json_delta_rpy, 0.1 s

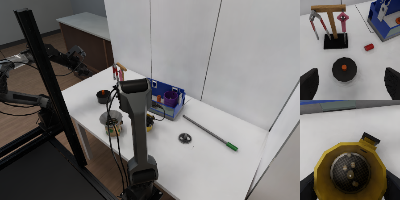R 285 -71 52, 50 2 -87, 3 -100 -1, 78. L 241 280 250, 71 -23 -67, -31 -95 0, 89. Camera -252 -534 764, 61 48 -63, 62 -78 0

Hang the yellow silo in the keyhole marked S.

{"right": {"position": {"x": 0.2, "y": 0.0, "z": 3.2}, "grip": 0.37}, "left": {"grip": 0.90}}
